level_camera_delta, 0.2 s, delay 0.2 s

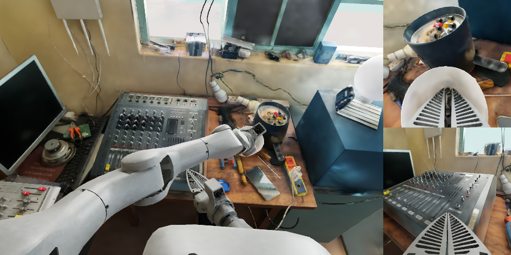R 16 771 457, -47 30 83, 87 0 49, 0. L 285 818 652, 40 70 59, 59 30 -75, 10. Camera 888, 2 75 66, 100 -3 0

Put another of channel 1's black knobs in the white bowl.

R501503499499500500500 L503506505501500500515
